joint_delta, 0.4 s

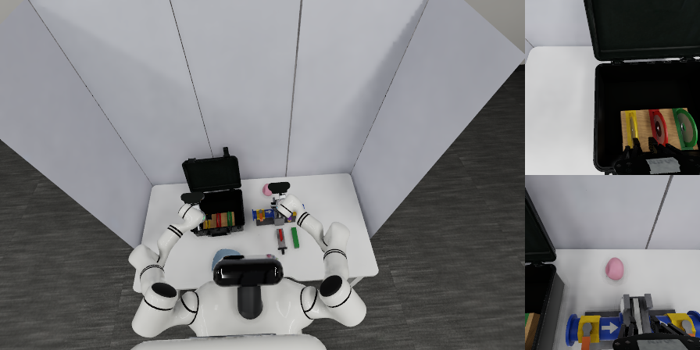R joints 53 106 -121 -60 30 61 46, 516 -130 159, 50 3 -86, 7 -100 0, 27. L joints -42 -98 111 74 147 74 -220, 455 242 149, 37 4 -93, 10 -100 0, 19. Camera -125 -44 1376, 56 -1 -83, -4 -100 -2

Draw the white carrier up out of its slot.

R510529496582498441483499 L500500500500500500500501
